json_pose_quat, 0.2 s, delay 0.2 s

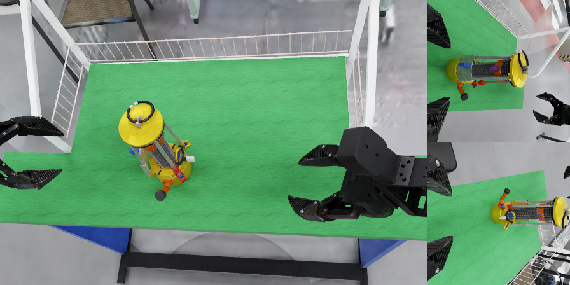R 377 -204 194, 22 74 -64, 96 -29 0, 60. L 405 217 213, 21 -84 -50, -97 -23 -1, 72. Camera 160 -200 874, 38 19 -91, 10 -98 -16
{"right": {"position": [0.377, -0.204, 0.194], "rotation": [0.254, -0.726, -0.541, -0.340], "gripper": 0.060}, "left": {"position": [0.405, 0.217, 0.213], "rotation": [0.308, 0.679, -0.536, 0.395], "gripper": 0.072}}

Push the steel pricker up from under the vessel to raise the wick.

{"done": true}
